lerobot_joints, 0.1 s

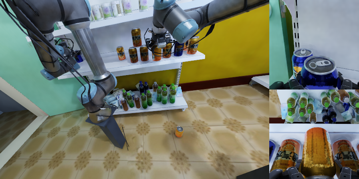R joints 147 -68 86 -146 -116 29, 405 157 817, 66 22 -71, -32 95 0, 67. L joints -7 -90 -135 19 46 -160, 384 930 821, 78 53 -33, 56 -83 0, 67. Camera -261 41 997, 70 37 -61, 34 -92 -17
{"right_j1.pos": 146.6, "right_j2.pos": -68.2, "right_j3.pos": 85.9, "right_j4.pos": -145.5, "right_j5.pos": -115.5, "right_j6.pos": 29.1, "right_grip.pos": 76, "left_j1.pos": -7.5, "left_j2.pos": -90.4, "left_j3.pos": -135.3, "left_j4.pos": 18.6, "left_j5.pos": 45.5, "left_j6.pos": -160.2, "left_grip.pos": 76}

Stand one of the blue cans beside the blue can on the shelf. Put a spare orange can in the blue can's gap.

{"right_j1.pos": 146.5, "right_j2.pos": -67.8, "right_j3.pos": 85.2, "right_j4.pos": -145.5, "right_j5.pos": -115.5, "right_j6.pos": 29.0, "right_grip.pos": 30, "left_j1.pos": -7.3, "left_j2.pos": -90.8, "left_j3.pos": -134.7, "left_j4.pos": 18.1, "left_j5.pos": 45.0, "left_j6.pos": -159.9, "left_grip.pos": 30}
